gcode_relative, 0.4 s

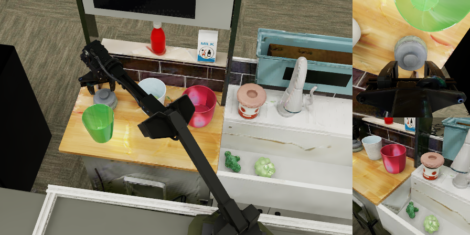R 334 370 217, 13 5 -99, -39 92 0, 40. Camera -338 68 1091, 57 9 -82, 16 -99 0

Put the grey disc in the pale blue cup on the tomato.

G91 G1 X1.7 Y-2.3 Z-7.6 A-0.3 B0.2 C-0.3 S39.7
